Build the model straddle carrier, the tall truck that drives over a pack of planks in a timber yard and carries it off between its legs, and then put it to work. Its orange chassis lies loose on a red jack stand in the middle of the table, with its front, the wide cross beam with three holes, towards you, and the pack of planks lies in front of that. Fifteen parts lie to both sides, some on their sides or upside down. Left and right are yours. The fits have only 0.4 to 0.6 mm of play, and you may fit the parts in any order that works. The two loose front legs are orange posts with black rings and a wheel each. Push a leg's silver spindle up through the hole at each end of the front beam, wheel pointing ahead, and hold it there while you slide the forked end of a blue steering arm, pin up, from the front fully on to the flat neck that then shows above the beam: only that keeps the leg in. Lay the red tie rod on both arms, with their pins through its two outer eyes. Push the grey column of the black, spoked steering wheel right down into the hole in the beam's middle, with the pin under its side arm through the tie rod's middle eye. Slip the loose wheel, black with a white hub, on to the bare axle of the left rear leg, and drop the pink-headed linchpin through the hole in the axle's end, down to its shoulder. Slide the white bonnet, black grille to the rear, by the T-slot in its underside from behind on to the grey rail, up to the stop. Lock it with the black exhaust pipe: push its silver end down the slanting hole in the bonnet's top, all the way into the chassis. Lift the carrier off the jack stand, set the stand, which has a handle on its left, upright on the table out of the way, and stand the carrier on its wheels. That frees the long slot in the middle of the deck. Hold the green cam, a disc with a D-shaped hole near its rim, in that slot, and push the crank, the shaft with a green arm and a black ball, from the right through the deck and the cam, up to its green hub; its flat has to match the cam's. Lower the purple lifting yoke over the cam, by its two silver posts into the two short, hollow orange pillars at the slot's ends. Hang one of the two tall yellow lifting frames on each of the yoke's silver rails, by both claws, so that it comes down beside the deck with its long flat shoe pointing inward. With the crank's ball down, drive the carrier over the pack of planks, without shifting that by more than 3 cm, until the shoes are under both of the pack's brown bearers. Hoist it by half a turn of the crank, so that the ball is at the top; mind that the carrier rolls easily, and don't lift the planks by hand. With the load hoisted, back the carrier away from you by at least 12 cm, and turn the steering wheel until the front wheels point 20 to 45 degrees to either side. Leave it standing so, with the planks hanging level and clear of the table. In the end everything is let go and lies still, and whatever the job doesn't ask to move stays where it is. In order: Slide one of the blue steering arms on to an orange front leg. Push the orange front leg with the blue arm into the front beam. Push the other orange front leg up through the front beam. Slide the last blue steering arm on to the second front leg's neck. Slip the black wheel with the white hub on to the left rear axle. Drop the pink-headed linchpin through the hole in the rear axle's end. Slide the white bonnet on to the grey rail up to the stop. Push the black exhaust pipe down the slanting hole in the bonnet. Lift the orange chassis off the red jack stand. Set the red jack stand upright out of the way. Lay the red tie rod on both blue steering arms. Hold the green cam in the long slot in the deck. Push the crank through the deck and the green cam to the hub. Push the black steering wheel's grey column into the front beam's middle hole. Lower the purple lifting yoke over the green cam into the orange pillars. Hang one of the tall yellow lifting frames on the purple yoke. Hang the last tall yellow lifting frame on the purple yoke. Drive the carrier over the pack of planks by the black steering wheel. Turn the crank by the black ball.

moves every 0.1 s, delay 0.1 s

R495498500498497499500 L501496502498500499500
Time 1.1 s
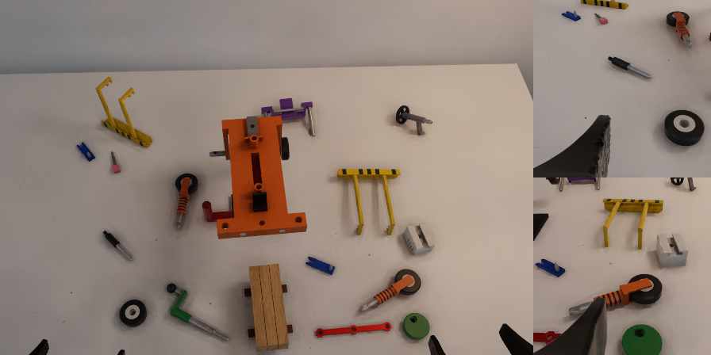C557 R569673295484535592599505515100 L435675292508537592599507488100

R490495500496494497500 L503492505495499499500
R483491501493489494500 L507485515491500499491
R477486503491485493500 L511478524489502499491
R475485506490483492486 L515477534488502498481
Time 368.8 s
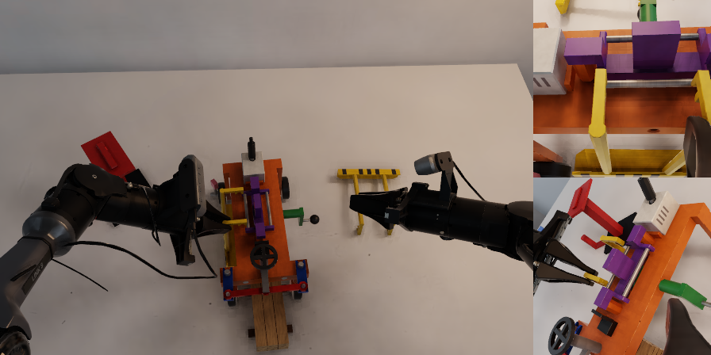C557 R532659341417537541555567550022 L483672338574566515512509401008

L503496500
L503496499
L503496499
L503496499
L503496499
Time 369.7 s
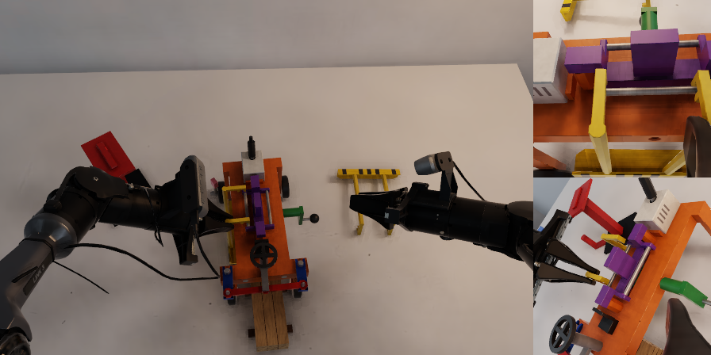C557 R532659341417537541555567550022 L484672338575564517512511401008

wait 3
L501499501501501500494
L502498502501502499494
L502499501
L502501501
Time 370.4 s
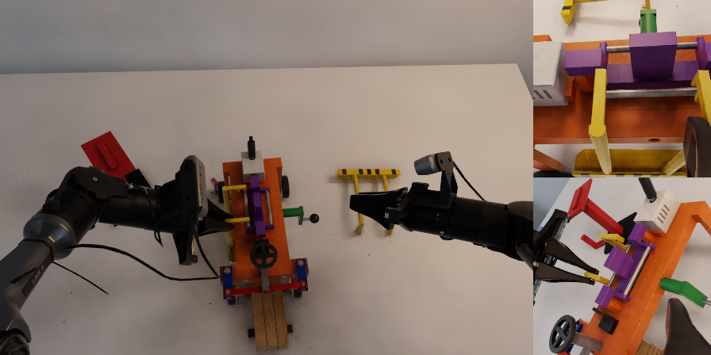C557 R532659341417537541555567550022 L485671338575564517512512401008

L502503501
L501504500
L501506500
L501507500
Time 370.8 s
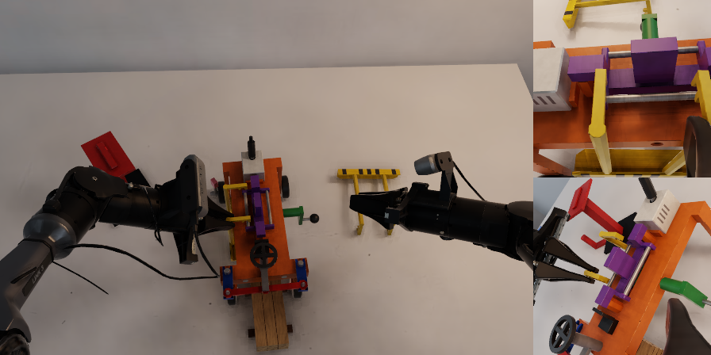C557 R532659341417537541555567550022 L485671339576563517511514402008

L501507500
L501507500
L500507500
L500507500
L500507500
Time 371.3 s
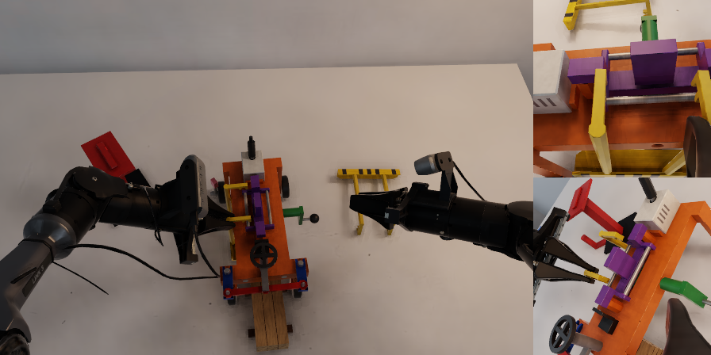C557 R532659341417537541555567550022 L485671339576563517511514402008

L500506500
L500504500
hold
hold
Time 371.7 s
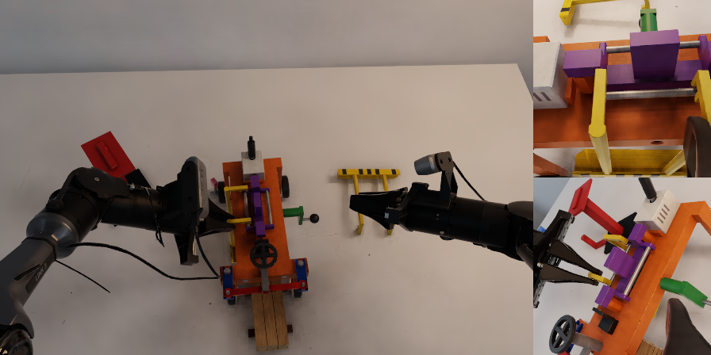C557 R532659341417537541555567550022 L485673339576563516511512401008

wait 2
L500500499
L500500498
L500500497
L500500497
L500499497
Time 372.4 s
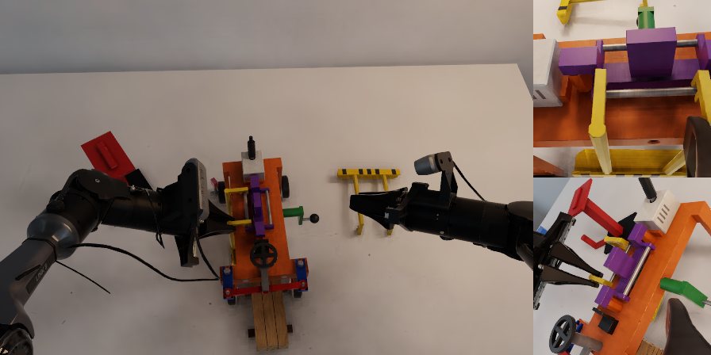C557 R532659341417537541555567550022 L485673338576563516511511401008

L500499497
L500498497497500500494
L500498497494500500494
L500497497492500500494
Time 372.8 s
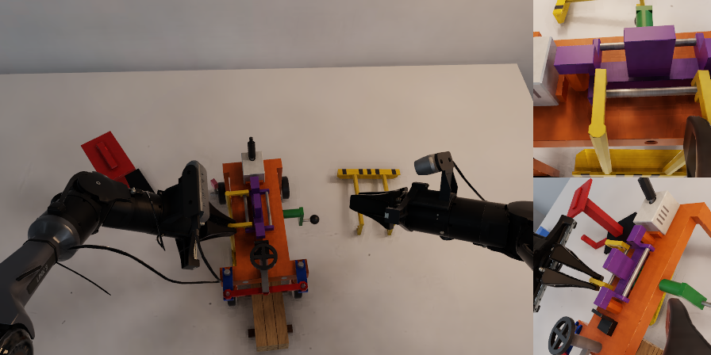C557 R532659341417537541555567550022 L485674337576563515511510401008

L500498497491501500494
L500500497493501500494
L500501497494501500494
L500501497497501500494
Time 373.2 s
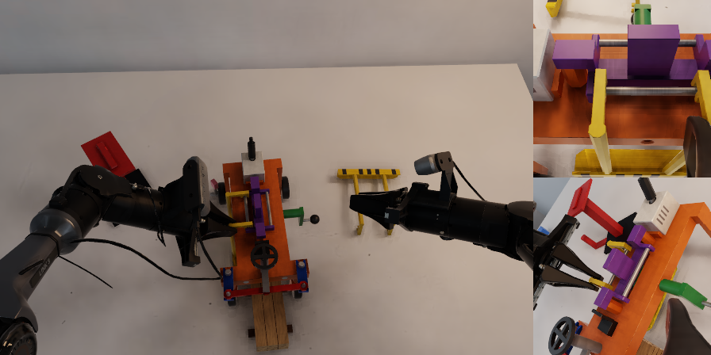C557 R532659341417537541555567550022 L486674337577563511512502401008

L500500497
L500500497
L500500498
L500500497
L500500498
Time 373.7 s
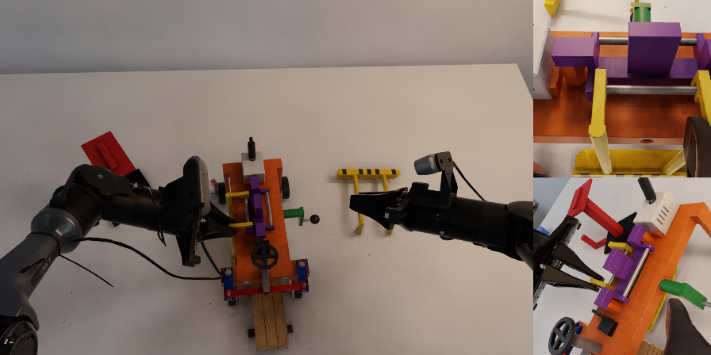C557 R532659341417537541555567550022 L486674337577563510512501401008

hold
hold
hold
hold
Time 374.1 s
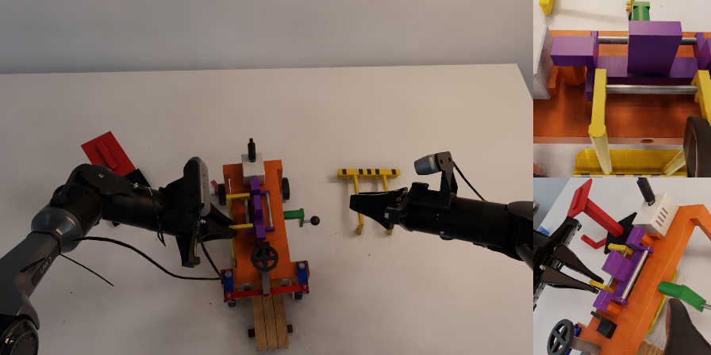C557 R532659341417537541555567550022 L486674336577564509511500401008

R503502500499501497500 L500499500500500500514
R506505500497503493500 L500499500500500500512
R512509501495506487500 L493494499500500500509
R517509501495508483500 L486489499
R520508502495510480500 L483486499499496499500
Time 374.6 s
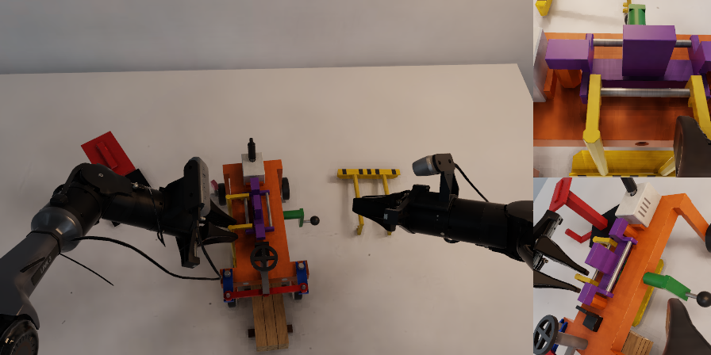C557 R534662341422546542562564545022 L485673336577563507510499401018

R522507503495512479500 L483484499499492498500
R523507504495513479500 L484483498497487496500
R524508504495514479500 L485483496496483494500
R522509504495514479506 L485482496495480492500
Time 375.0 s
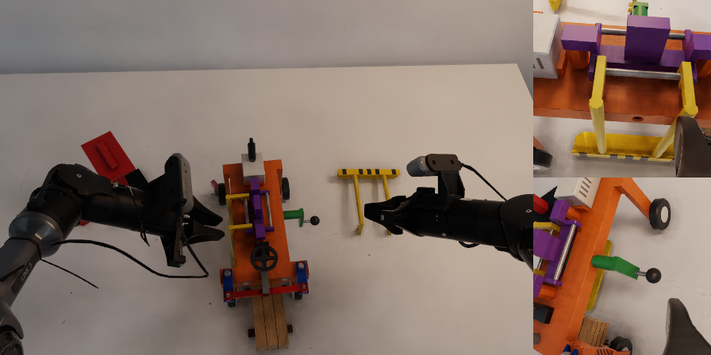C557 R541667341439565545579551533022 L480669335578562511518496402018

R521509505496515479506 L484482498495477491500
R520510507498514480505 L483483498495476490500
R519510509500514480500 L483484497495476490500
R517511510503513481500 L482486495495476490500
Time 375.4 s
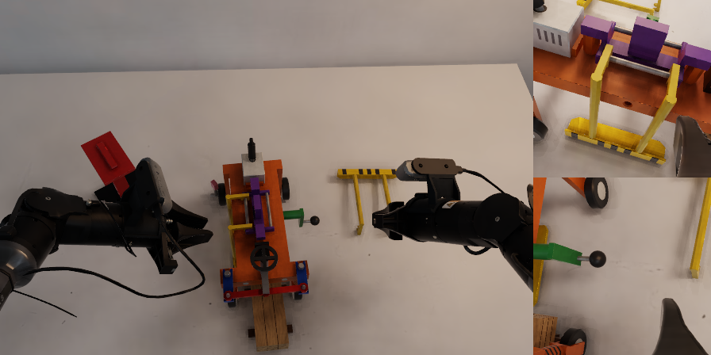C557 R546673340462581546593534518029 L476664332580555524537486408018

R516512512504512482500 L482487494495476490500
R517515514505511484500 L480489491495476491500
R517520513505510485500 L479490488495476491500
R517525512505509486500 L479493485495476491500
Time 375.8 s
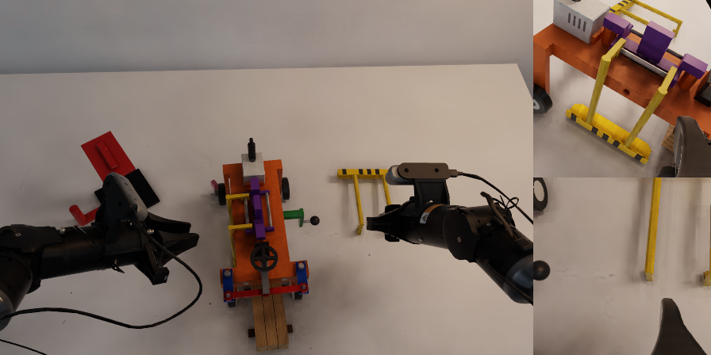C557 R551678342485585550599514507029 L471660328578549539556475421018

R518528511505508487500 L478495483495476491500
R512518509504505492500 L478498482495475491500
R505507507504502497500 L478500482495476491500
R500500505503500500500 L484501489497482494500
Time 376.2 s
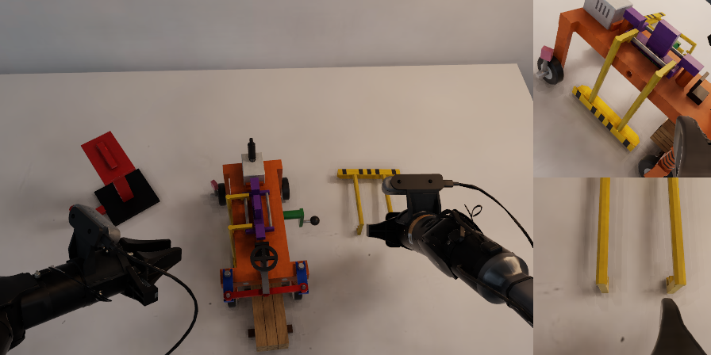C557 R556687344501585553600500499029 L466658321572544554569464438018

R498498504 L485502491498484495500
R499498503 L486502491498485495500
R499499503 L486503490498485495500
R499499503 L488502493498488496500
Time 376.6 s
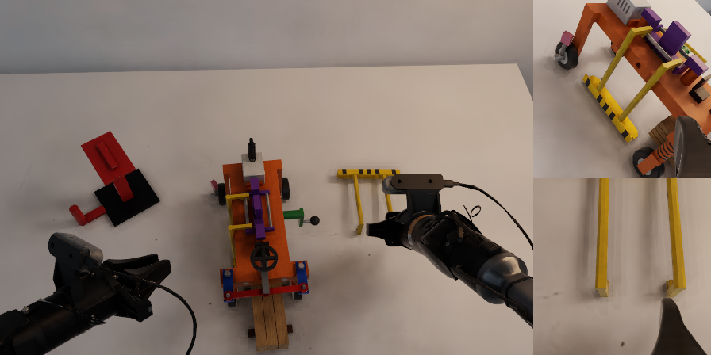C557 R556686345501584554600500498029 L462659316565541564575457450018

L489502495498489496500
L490502496498490496500
L490503495498489496500
L490503495499489496500
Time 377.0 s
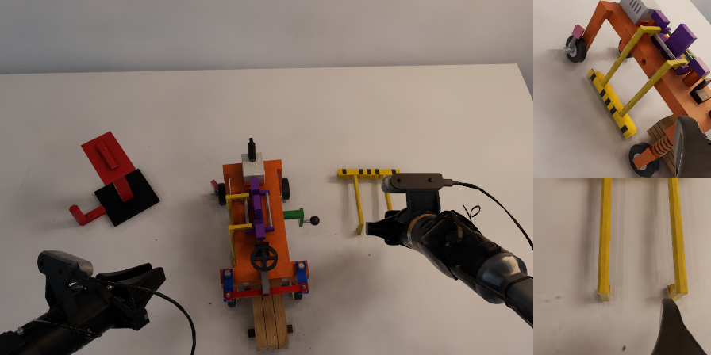C557 R556686346500583555600501499029 L461659314562539568577452458018

L490503495499489496500
L491503497499491497500
L492502499499493499500
L493502501500495500500
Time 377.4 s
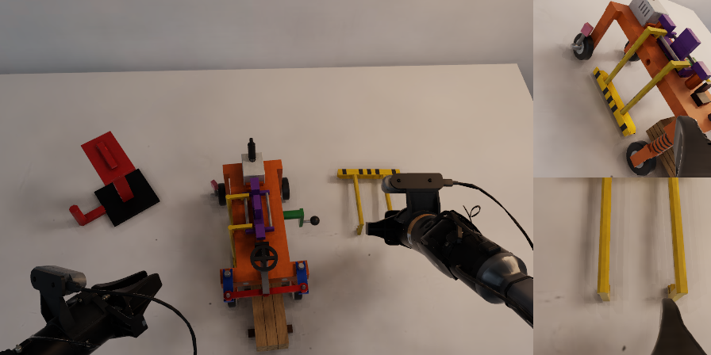C557 R556686346500583555600501499029 L459659312558537572577448465018

L494502501500496501500
L494502501500497501500
L495502501500497501500
L496502501
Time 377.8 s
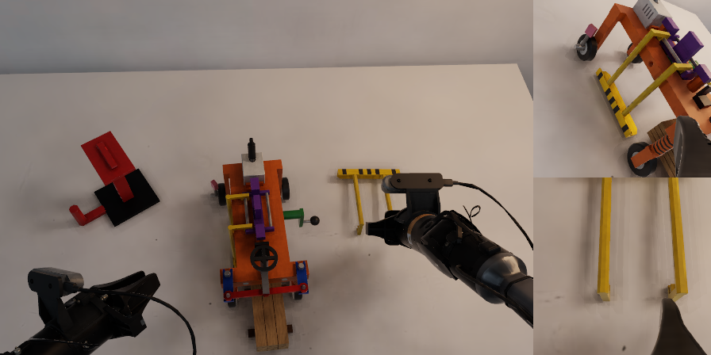C557 R556686346500583555600501499029 L459659312557537573578447466018

L498502500
L499501500
hold
hold
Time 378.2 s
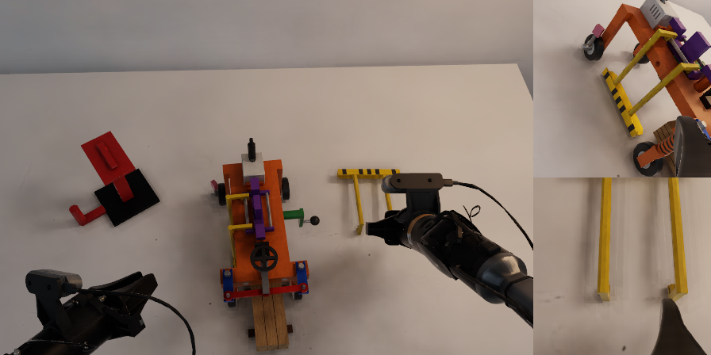C557 R556686346500583555600501499029 L458660312555538574579447468018

hold
R500507505
R501514510
R500512510
R501510511
R502507512
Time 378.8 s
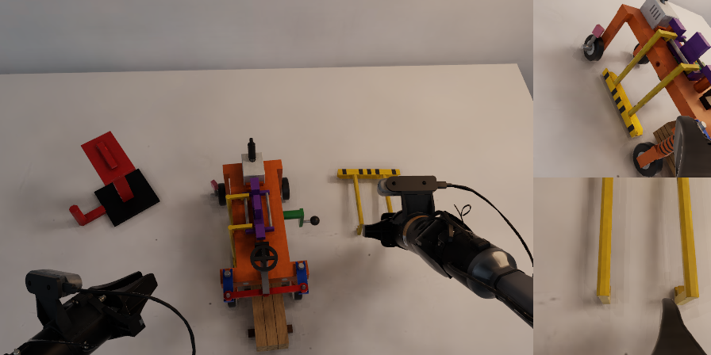C557 R555691347500584554600500500029 L458660312555538574579447468018

R502507513
R502503511
R502502510
R503502509
